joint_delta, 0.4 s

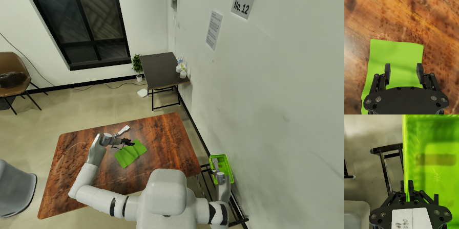R joints -8 19 11 -84 -5 41 24, 416 -389 -135, 57 0 -82, 13 -99 9, 5. L joints -40 68 37 -86 -42 50 -49, 495 351 147, 43 -45 -78, -59 -80 13, 46. Camera -108 -13 1226, 66 3 -75, 7 -100 2

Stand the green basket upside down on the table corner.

R389507555301504406493495 L605473345376295641720501
